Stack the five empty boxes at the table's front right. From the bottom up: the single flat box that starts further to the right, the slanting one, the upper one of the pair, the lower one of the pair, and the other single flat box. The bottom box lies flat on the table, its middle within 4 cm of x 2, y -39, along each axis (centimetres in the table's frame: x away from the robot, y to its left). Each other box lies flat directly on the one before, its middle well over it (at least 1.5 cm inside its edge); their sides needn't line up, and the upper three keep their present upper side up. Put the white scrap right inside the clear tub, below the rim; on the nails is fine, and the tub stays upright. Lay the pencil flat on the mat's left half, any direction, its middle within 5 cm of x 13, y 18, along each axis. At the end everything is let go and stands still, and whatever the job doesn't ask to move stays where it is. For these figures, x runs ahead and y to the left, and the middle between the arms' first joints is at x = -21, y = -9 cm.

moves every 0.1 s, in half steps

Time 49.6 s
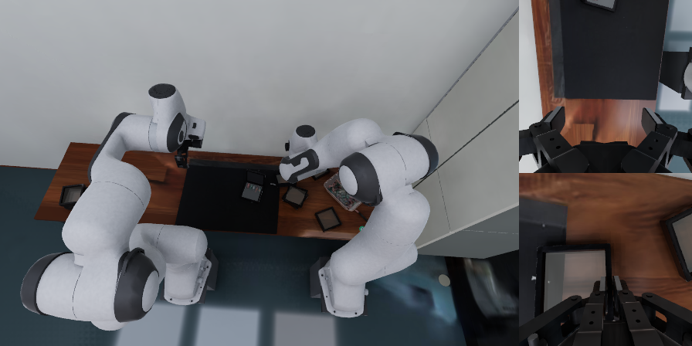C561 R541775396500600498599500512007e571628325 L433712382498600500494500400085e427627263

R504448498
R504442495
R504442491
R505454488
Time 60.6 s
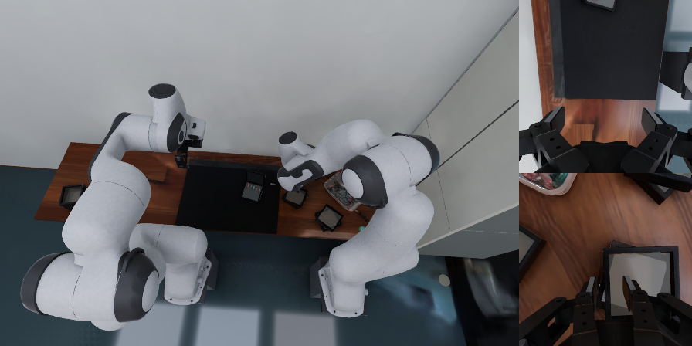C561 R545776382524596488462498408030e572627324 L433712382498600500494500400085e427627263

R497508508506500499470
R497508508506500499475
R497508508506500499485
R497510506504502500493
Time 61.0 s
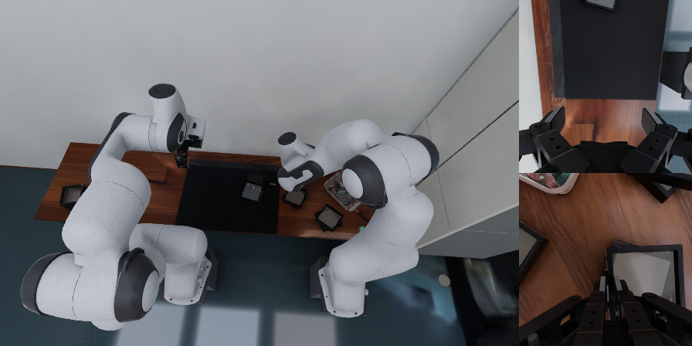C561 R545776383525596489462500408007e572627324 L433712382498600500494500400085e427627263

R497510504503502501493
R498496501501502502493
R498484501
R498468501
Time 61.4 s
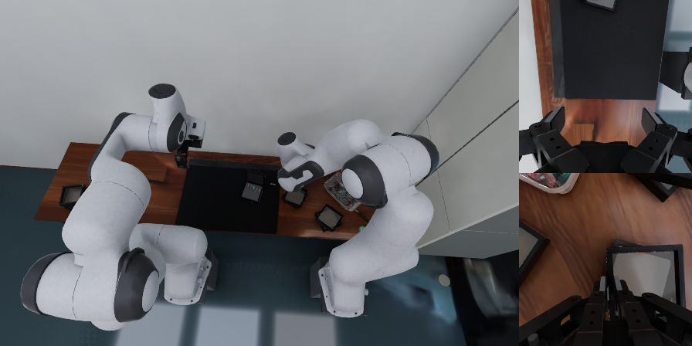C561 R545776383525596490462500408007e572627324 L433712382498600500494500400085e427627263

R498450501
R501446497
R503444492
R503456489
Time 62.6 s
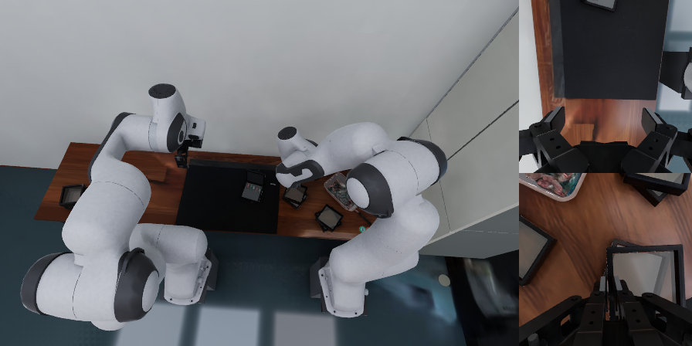C561 R544768384524596490461500408007e572625318 L433712382498600500494500400085e427627263

R507498496
R506502499
R503504501
hold
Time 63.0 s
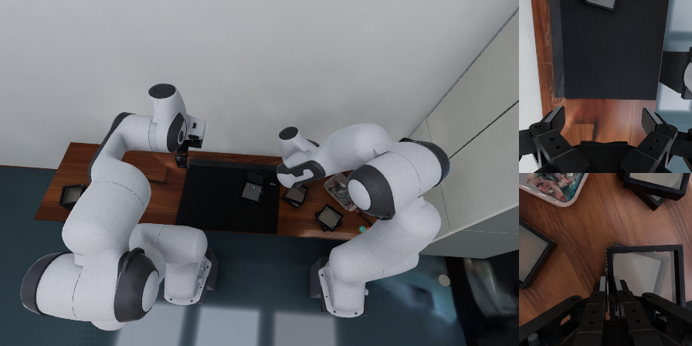C561 R545768383525596490461500408007e573624317 L433712382498600500494500400085e427627263

R496502502
R496502502
R496502502
R497502504
R497502504
R497502504
R497502504
R497502504
R497502504
R497502504
R497502504
R499502503
R513502491500498500493
R528500481500496500493
R561496457500492500493
R590490435502488499493
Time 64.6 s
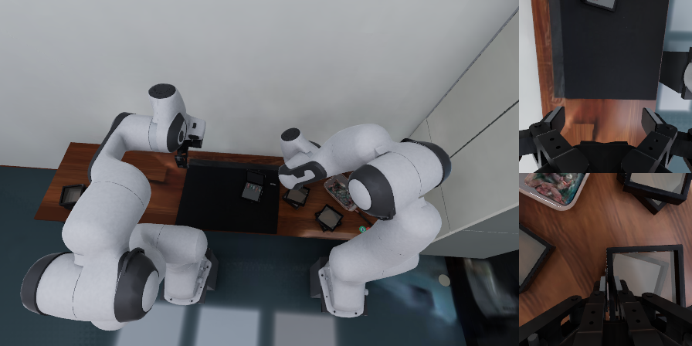C561 R548769381524596489463499407007e574624315 L433712382498600500494500400085e427627263

R617480413502484499493
R633472401504482500493
R635470400506482499493
R632468399506482499493
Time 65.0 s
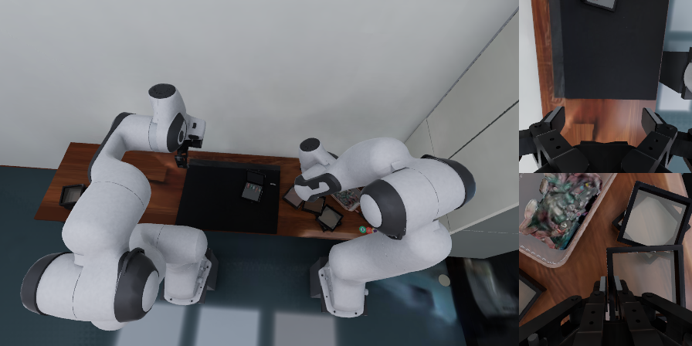C561 R563768371525596489469498405007e577621305 L433712382498600500494500400085e427627263

R612478412506484499493
R593490424506484499493
R562506447506488499493
R539518466506492499493
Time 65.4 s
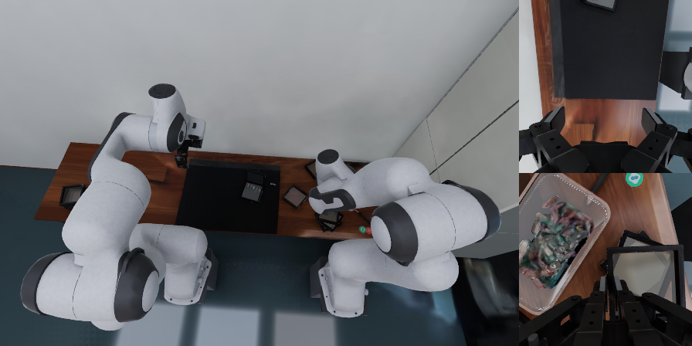C561 R577767360525597492474499403007e580619291 L433712382498600500494500400085e427627263

R521524480504494498493
R514526488
R509522491
R505518493
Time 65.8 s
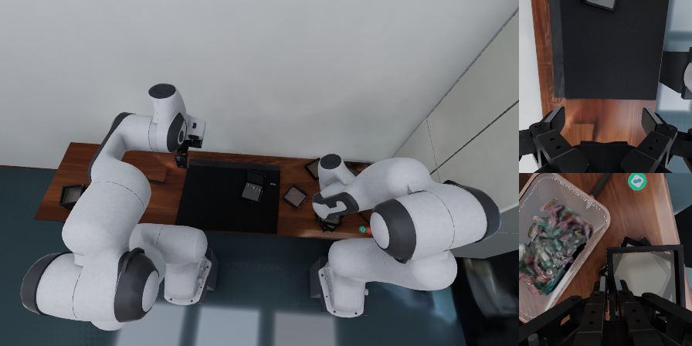C561 R579769359525597494477500403007e580619291 L433712382498600500494500400085e427627263

R503512492
R502508495
R502506495
R503506496
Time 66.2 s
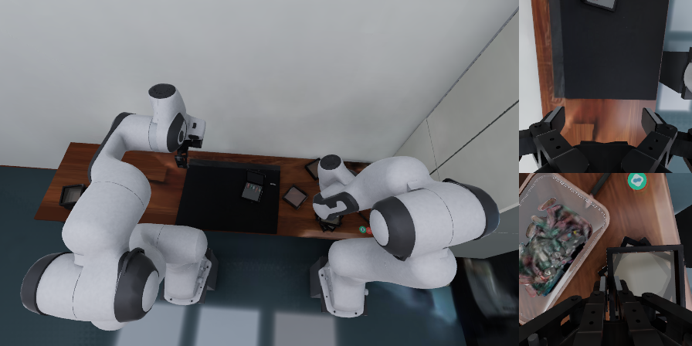C561 R579770359525597494477500403007e580619292 L433712382498600500494500400085e427627263

R502506495
R502506495
R502504495
hold
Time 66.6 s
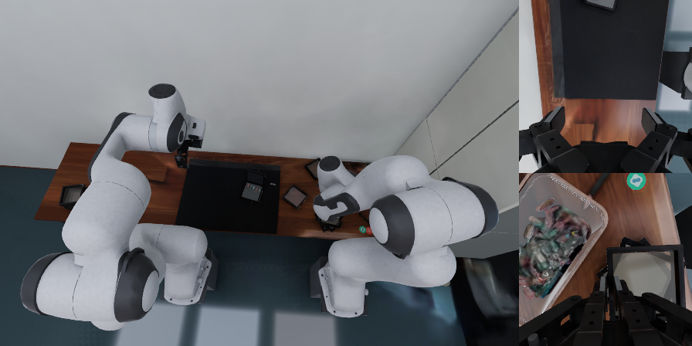C561 R579771358526596494476500403007e580619293 L433712382498600500494500400085e427627263

hold
hold
hold
R500496500500500500515
R500494500500500500515
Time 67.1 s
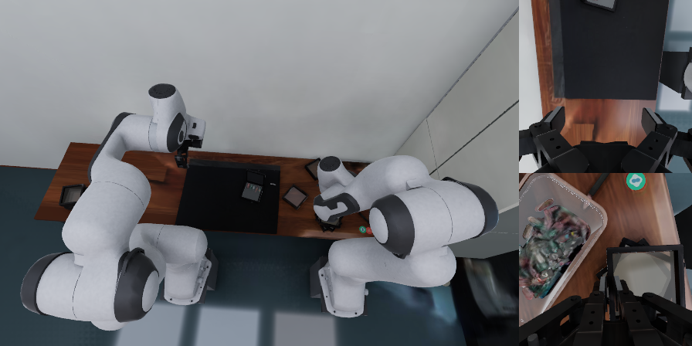C561 R579771358526596494476500403013e580619293 L433712382498600500494500400085e427627263

R500490500500500500514
R500484500
R499466503
R496450505
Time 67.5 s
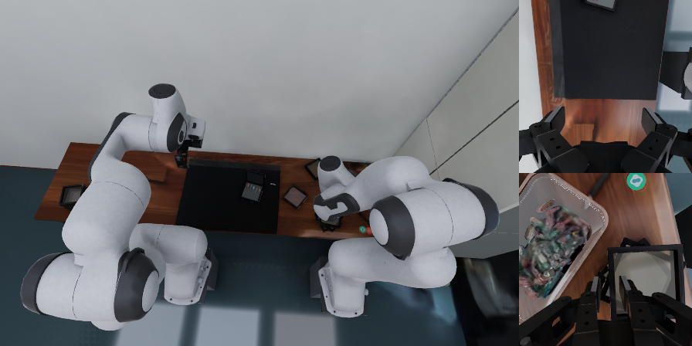C561 R579770358526596494476501403022e580619292 L433712382498600500494500400085e427627263

R466452525500512500500
R434460546501522502500
R400480568499534503505
R380500581496542502505
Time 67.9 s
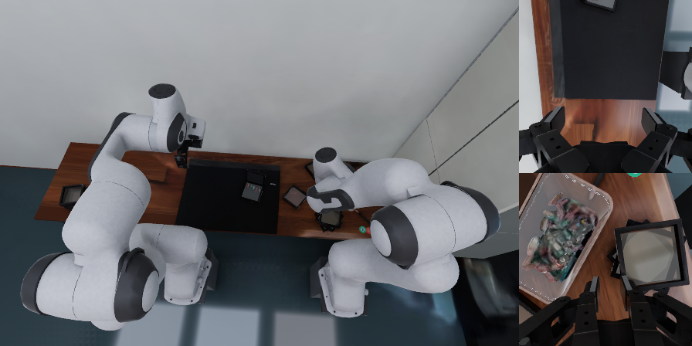C561 R572764365525597495465505406026e579619291 L433712382498600500494500400085e427627263

R373518585492546502505
R373530585488546502500
R388534575488542502500
R401532566488538502500
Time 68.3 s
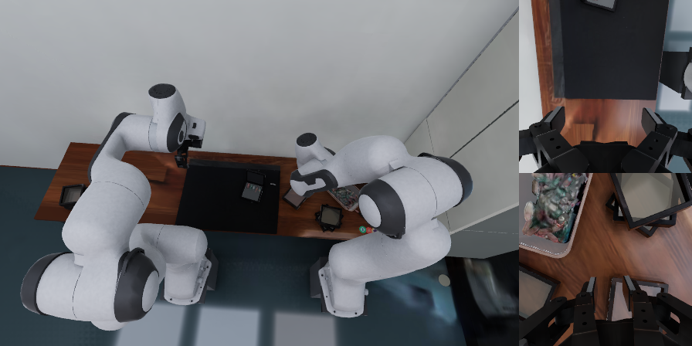C561 R558766376522597492448505415029e576621306 L433712382498600500494500400085e427627263

R424524549489530501500
R442516535488522499500
R460508519490514498500
R472502508493508499500
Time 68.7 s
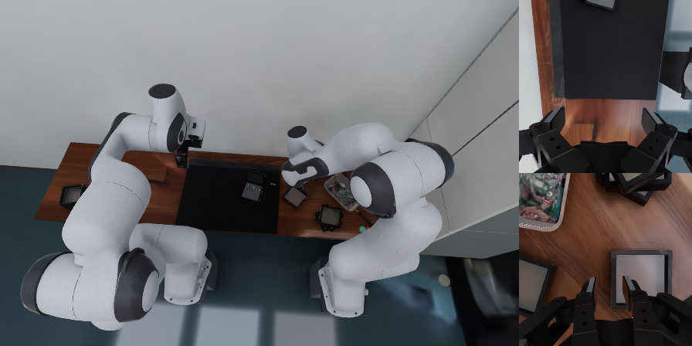C561 R549769383521597487438502422029e574624318 L433712382498600500494500400085e427627263

R480498501493504499500
R485494497493504499500
R486494496493502499500
R486494496494502501500
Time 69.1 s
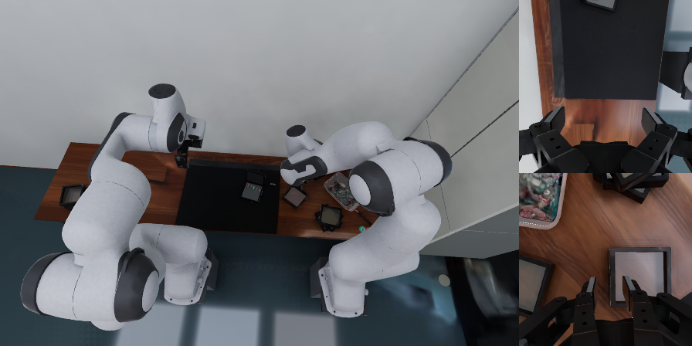C561 R549770383521597486437502422029e574625319 L433712382498600500494500400085e427627263

R487494498
R493496499
hold
R504500500
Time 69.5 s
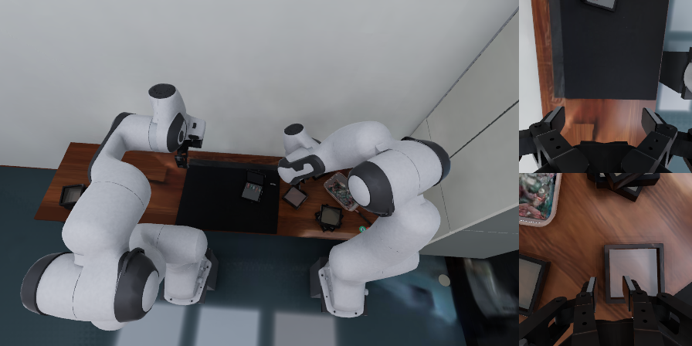C561 R546769383520597484436500423029e574625319 L433712382498600500494500400085e427627263

R505502502
R505502502
hold
hold
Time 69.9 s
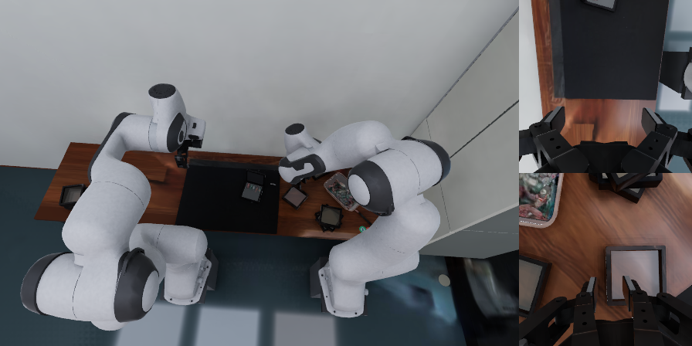C561 R547769383520596483437500423029e574625319 L433712382498600500494500400085e427627263

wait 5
R502516499
R502534499502502499500
R501550497
R504562498502504499500
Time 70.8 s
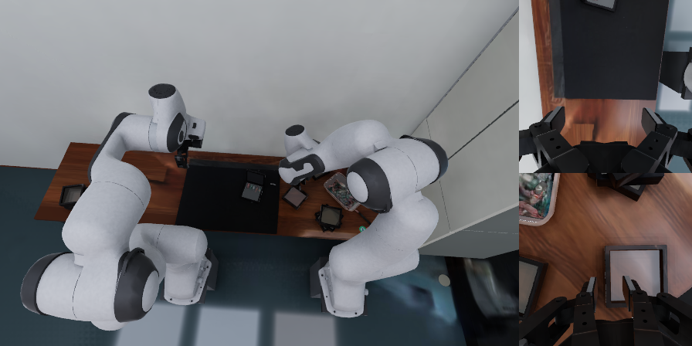C561 R547772383519597482437499423029e573626322 L433712382498600500494500400085e427627263

R504558498
R503550501
R502540504
R500532504505502497500
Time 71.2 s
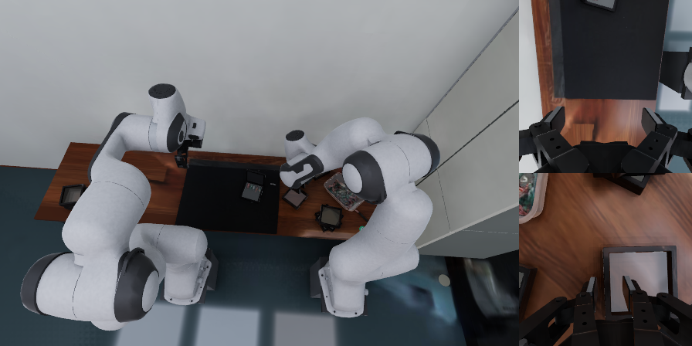C561 R548779382519596481436498423029e573629327 L433712382498600500494500400085e427627263

R499522507505502497500
R497514508505502497500
R497508508
R497506508505500497500
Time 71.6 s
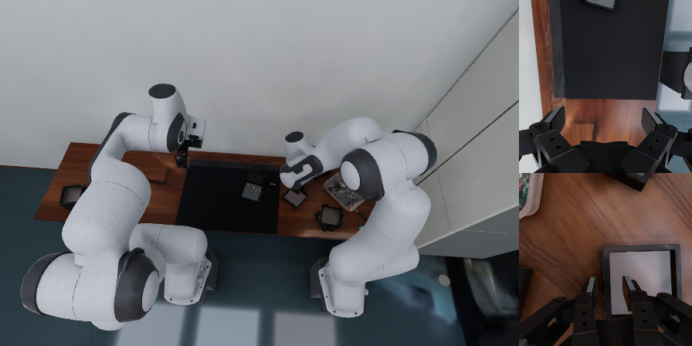C561 R548781382519596481436498424029e572630329 L433712382498600500494500400085e427627263

R499506507505500497471
R501506506505500497471
R500506504504500498475
R499504503502500499485
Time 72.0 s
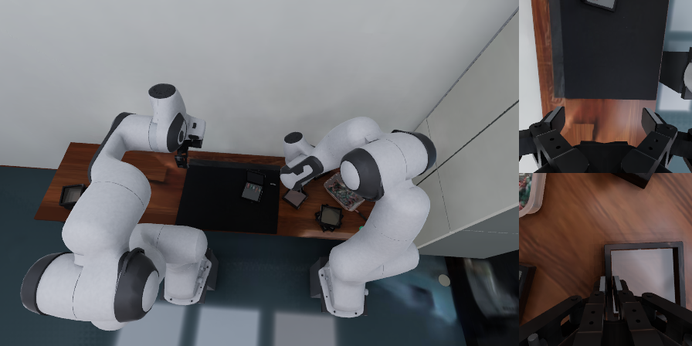C561 R548781382520596483436500423007e572630329 L433712382498600500494500400085e427627263

R500506500502500499493
R500506500500502500493
R500492500500502500493
R500480500
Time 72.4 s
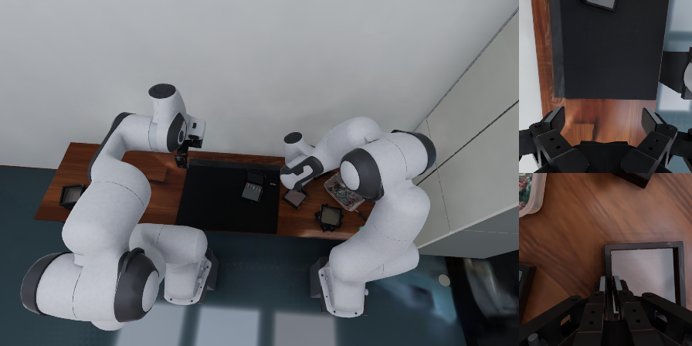C561 R547781383521596483436501423007e572630329 L433712382498600500494500400085e427627263

R500464500
R500448500
R503442496
R503440492
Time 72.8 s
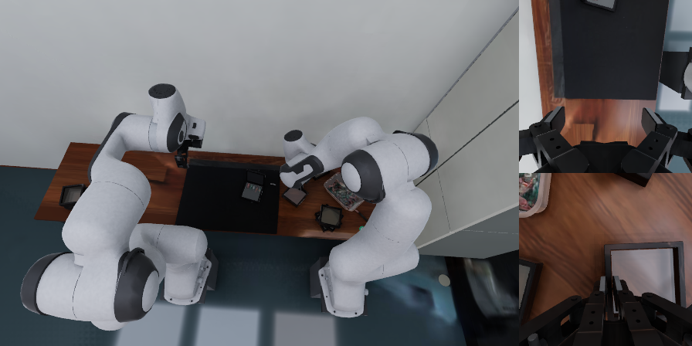C561 R547778384520597485435502424007e573629327 L433712382498600500494500400085e427627263

R502450487
R501462484
R501472481
R500478479495496503493
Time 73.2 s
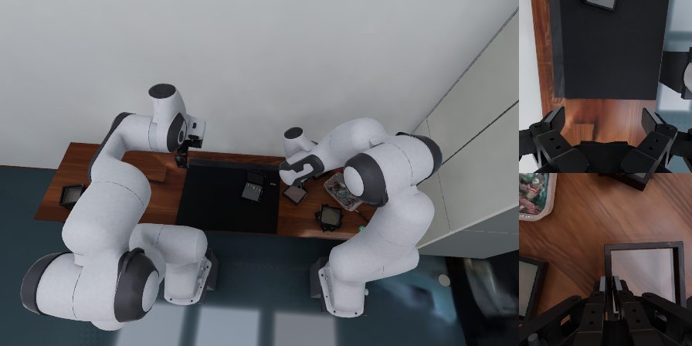C561 R547775384520597484434502424007e573627324 L433712382498600500494500400085e427627263

R502480483
R505484488
R508490494
R505496497
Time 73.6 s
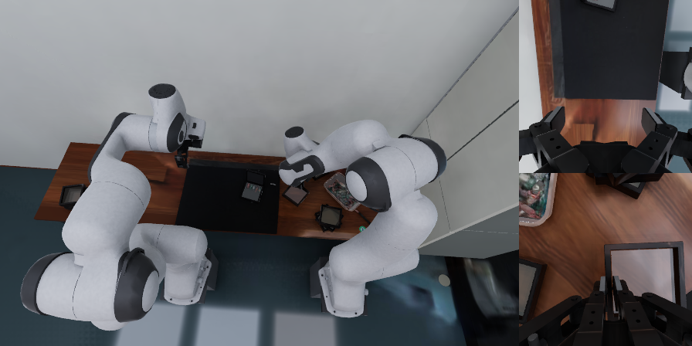C561 R547773382520597483436500423007e573626322 L433712382498600500494500400085e427627263

hold
R500504500
R496506502
R497504504
R497504504
R497504504
R497504504
R497504504
R497504504
R497504504
R497504504
R497504504
R497504504
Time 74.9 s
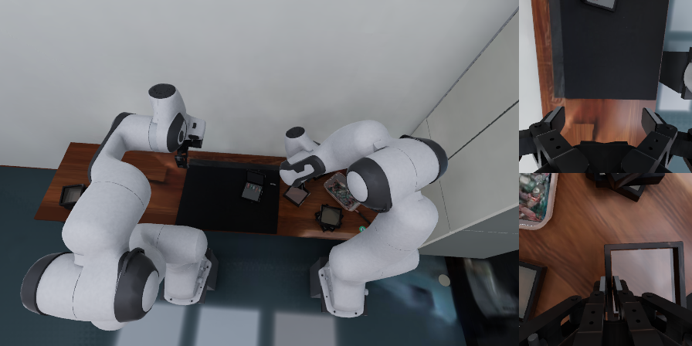C561 R548773382520597483436500423007e574626321 L433712382498600500494500400085e427627263

R497502504
R497502504
hold
hold
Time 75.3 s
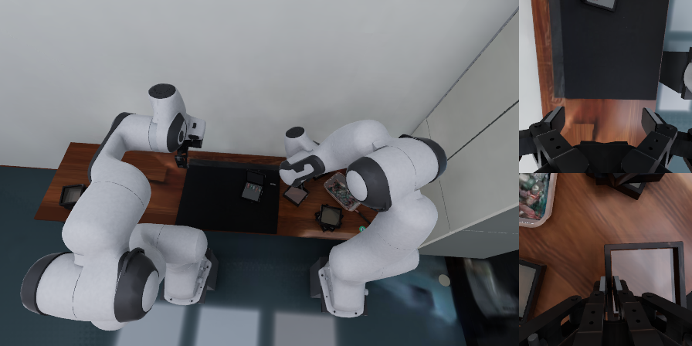C561 R547773382520597483436500423007e574626321 L433712382498600500494500400085e427627263

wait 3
R513484491
R525470482501502497493
R554442460
R580418437501504497493
R612414412
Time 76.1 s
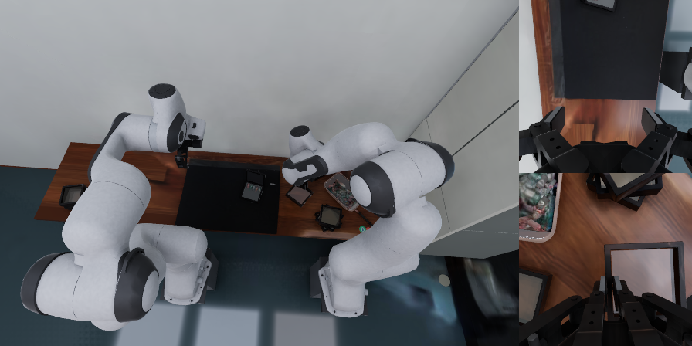C561 R552769380519597482434499425007e575624315 L433712382498600500494500400085e427627263

R634420393501504497493
R644442383
R645462376502504499493
R626482386
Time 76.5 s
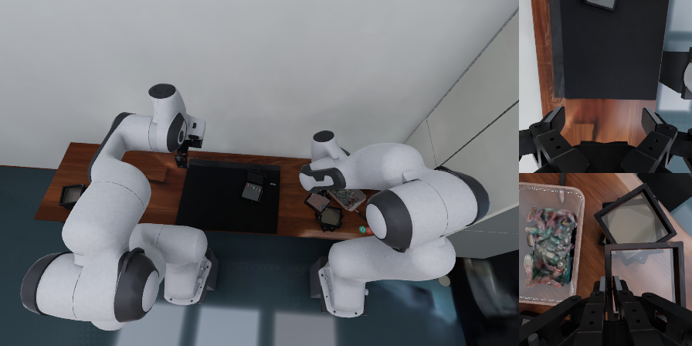C561 R569762369520596482432500427007e579619298 L433712382498600500494500400085e427627263

R607494398502502499493
R571510429
R544522454
R524528474
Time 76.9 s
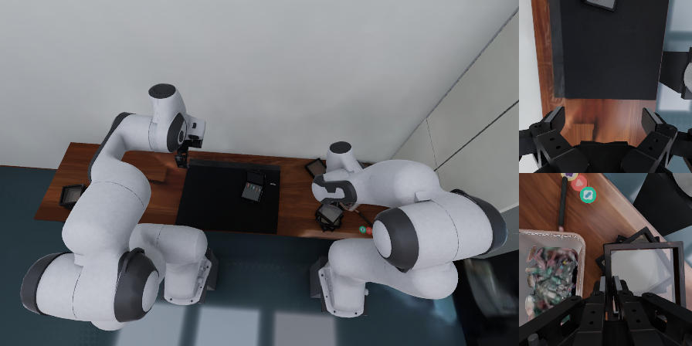C561 R582763358519596481430500428007e580619287 L433712382498600500494500400085e427627263

R514530484
R512522489
R509516491
R509510491
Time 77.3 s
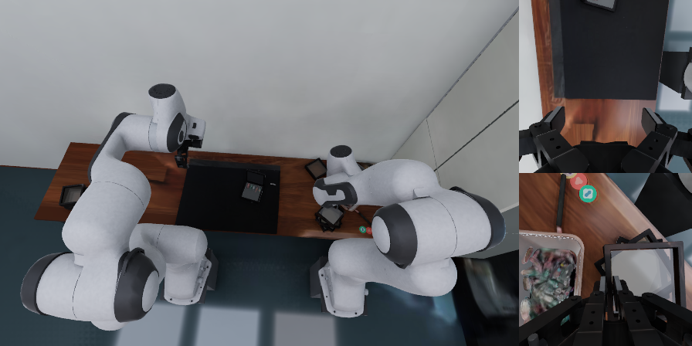C561 R582765357519597482431500428007e580619288 L433712382498600500494500400085e427627263

R510508493
R510506493
R510506493
R507504492
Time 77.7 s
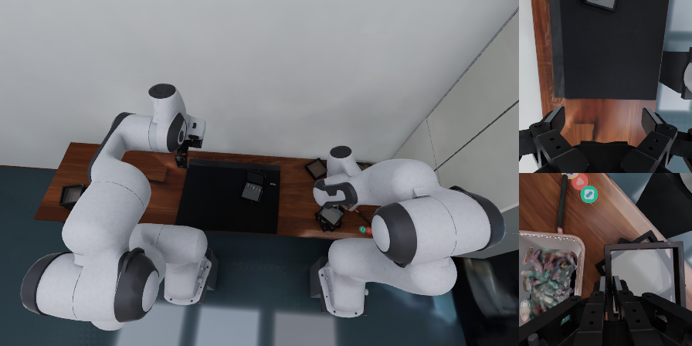C561 R583766356520596482432500427007e580619288 L433712382498600500494500400085e427627263

R505504493
R503502496
hold
hold
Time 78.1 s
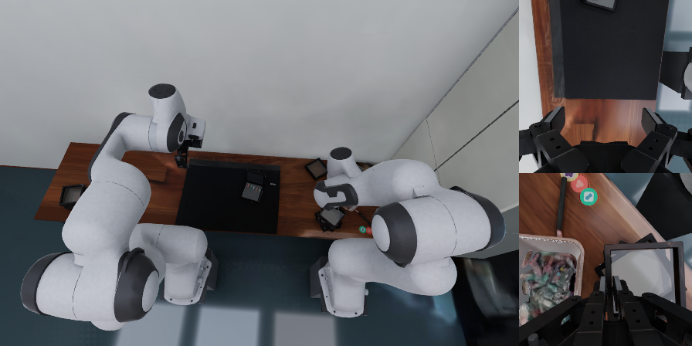C561 R583767356520596482432501427007e580619288 L433712382498600500494500400085e427627263

hold
hold
R498496501500500500515
R498494501500500500515
R498490501500500500514
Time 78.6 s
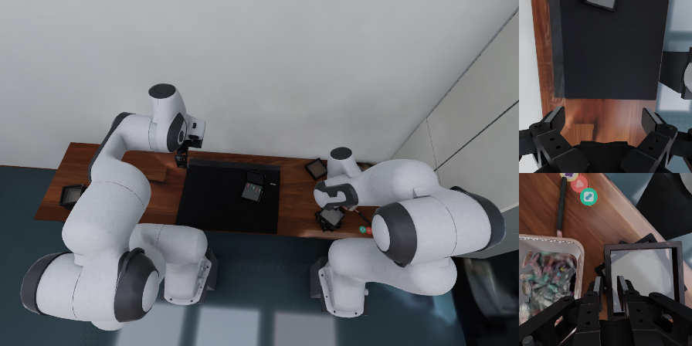C561 R584767356520596482431501427020e580619288 L433712382498600500494500400085e427627263

R498484501
R497466504503502501500
R497450506
R480456540511506508500
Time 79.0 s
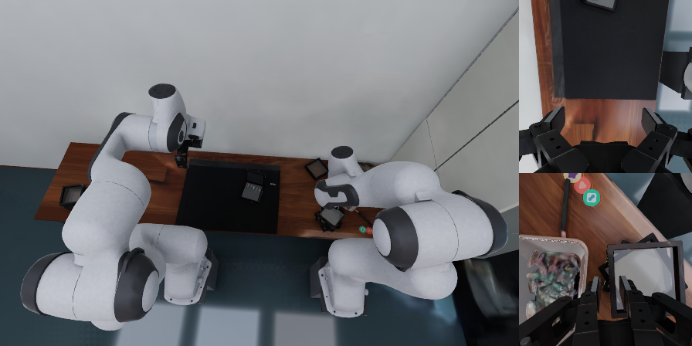C561 R584764357520597484431502428022e581619286 L433712382498600500494500400085e427627263

R459466573519510515500
R442490605526514523500
R433510626527516526500
R429528637527520529506
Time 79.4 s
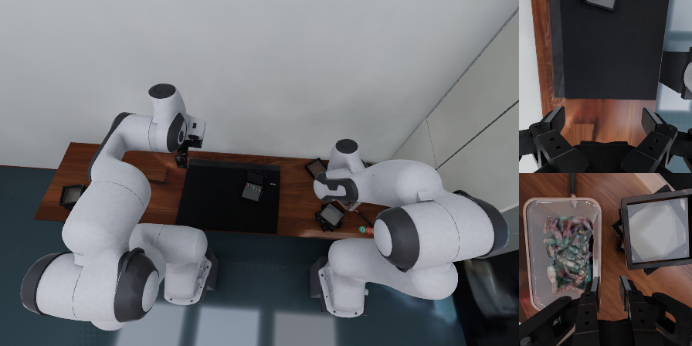C561 R578760372510599499426507433023e581619288 L433712382498600500494500400085e427627263

R426538643525520530506
R428544642523520531505
R430546641523518531500
R439542625520514526500
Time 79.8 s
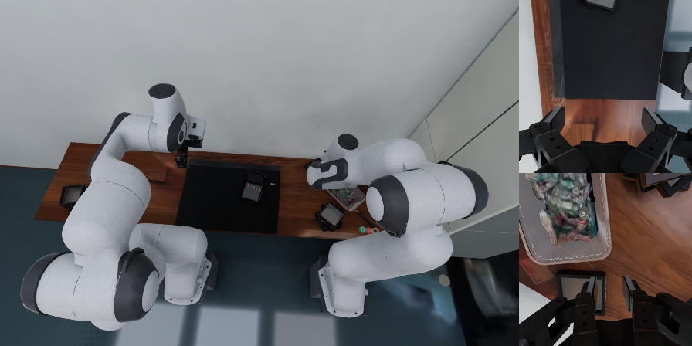C561 R569764391495599514418504444029e580621305 L433712382498600500494500400085e427627263

R448538611518512522500
R457530586513506516500
R460524566509502513500
R470514543505500509500
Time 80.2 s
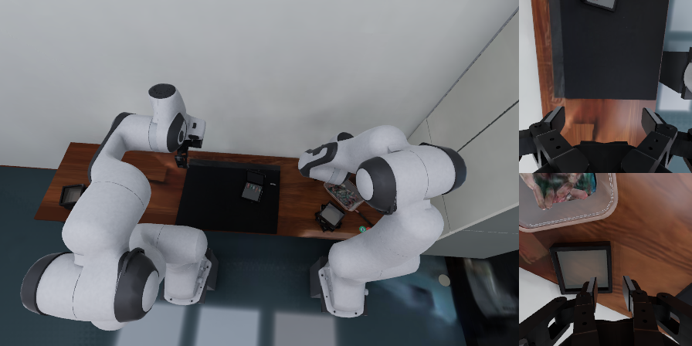C561 R565768402489597521414502448029e579624317 L433712382498600500494500400085e427627263

R478508527503498505500
R486504516
R486502512
R487500509
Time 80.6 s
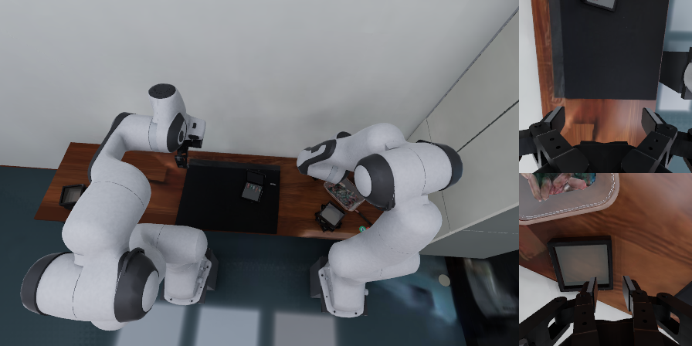C561 R564769404488597522414501449029e578625320 L433712382498600500494500400085e427627263

R487500509
R489500508
R492502506
R497502504
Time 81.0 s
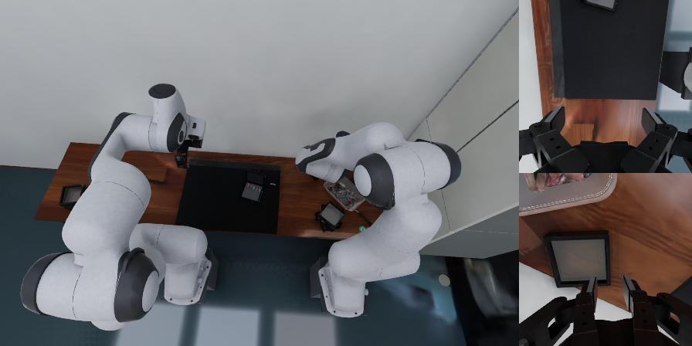C561 R562769405487597522415501448029e578625321 L433712382498600500494500400085e427627263

hold
hold
hold
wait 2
R499516498
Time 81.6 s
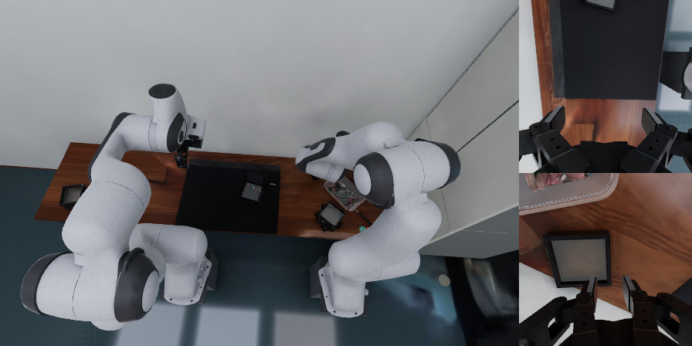C561 R562769406487597522415501448029e578625321 L433712382498600500494500400085e427627263

R499532498
R500548500
R502558504
R503554505
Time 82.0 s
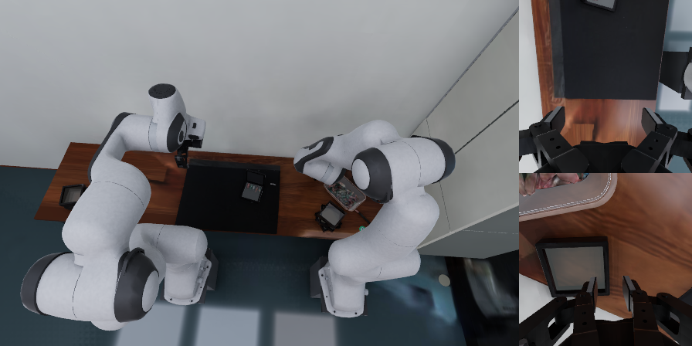C561 R562774405487597522415500448029e578627325 L433712382498600500494500400085e427627263

R502546508
R502538508
R500530509
R499520507
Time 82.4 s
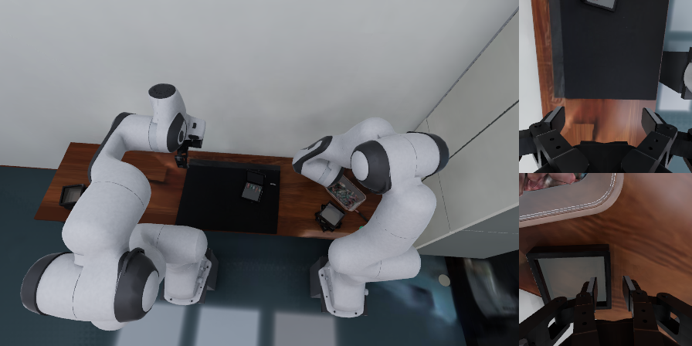C561 R562780405487597521415500448029e580631332 L433712382498600500494500400085e427627263

R499514507
R501508506
R500504504
R502502504503500501471
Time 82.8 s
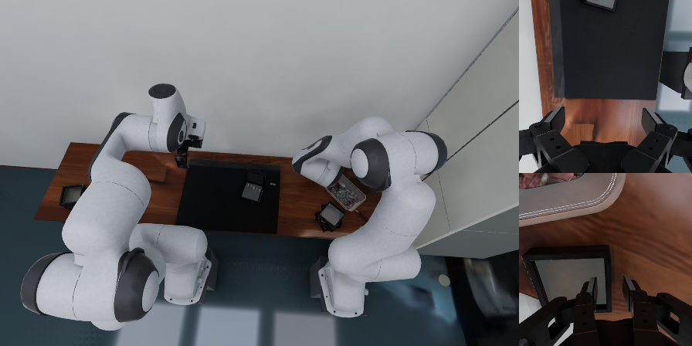C561 R562781405487597522415500448027e581632334 L433712382498600500494500400085e427627263

R502502504503500501471
R504502503503500501475
R503504501500500500485
R500504500500500500493
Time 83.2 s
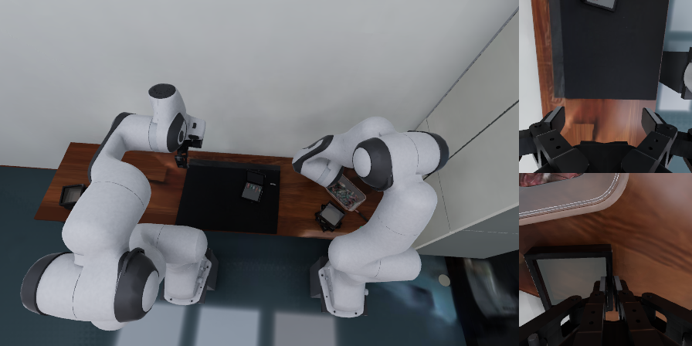C561 R562781406486596523415500448007e582632334 L433712382498600500494500400085e427627263

R499504498500500500493
R499492494500500500493
R501480488
R500464482
R498446474
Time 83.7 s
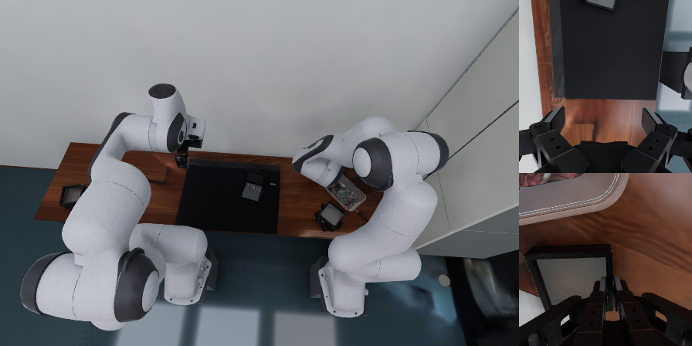C561 R562781406486596523415500448007e582632334 L433712382498600500494500400085e427627263

R499440471
R498440470
R497450472
R498464474
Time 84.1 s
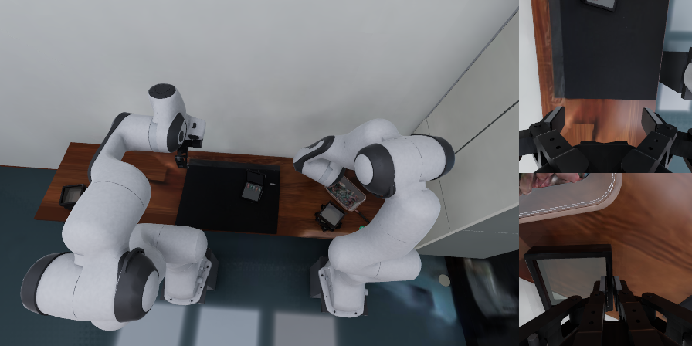C561 R562776405486596524415501447007e581629329 L433712382498600500494500400085e427627263

R499474476
R500480479
R499482480
R498482483
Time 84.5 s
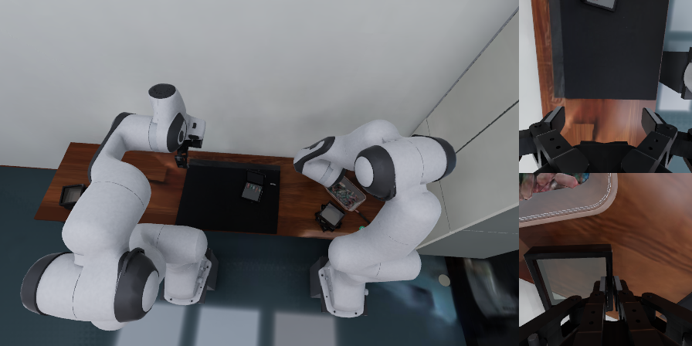C561 R562775403486596523415500447007e580628326 L433712382498600500494500400085e427627263

R499482485
R500484491
R500490496
R501496497
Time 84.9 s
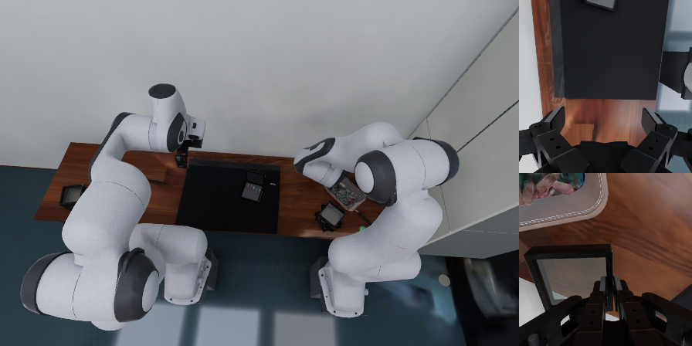C561 R562772402486596523415500448007e579626323 L433712382498600500494500400085e427627263

hold
R501506502
R501506502
R500506504
R500506504
R500506504
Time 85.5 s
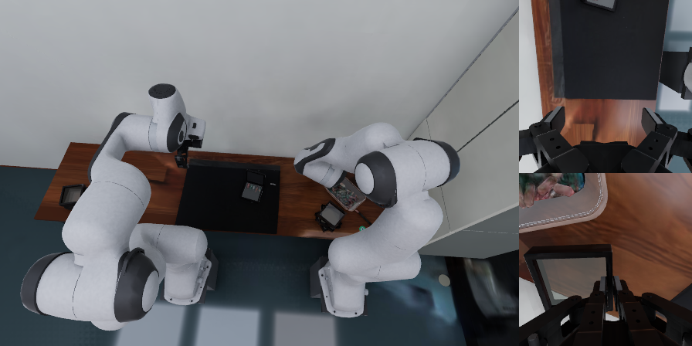C561 R562772401486596523415500448007e579626322 L433712382498600500494500400085e427627263

R500506504
R500504504
R500504504
R500502504
